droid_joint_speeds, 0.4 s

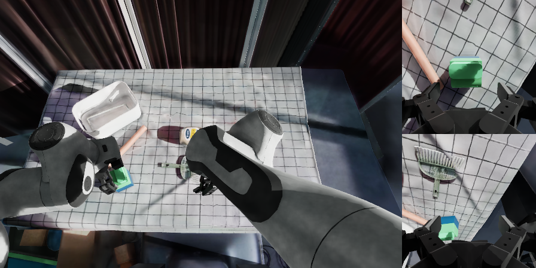R joints 26 -3 -2 -146 51 136 15, 376 18 177, -15 53 -84, -97 -25 1, 85. L joints 5 -8 1 -158 -1 149 27, 388 292 134, 0 -1 -100, -91 -42 1, 85. Camera 212 -17 869, 40 1 -91, 1 -100 -1

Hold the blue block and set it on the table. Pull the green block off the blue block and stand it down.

[0.00, 0.71, 0.14, 0.57, 0.51, -0.25, -0.49, 0.00, 0.01, 0.00, -0.01, 0.00, 0.00, -0.01, 0.00, 0.00]
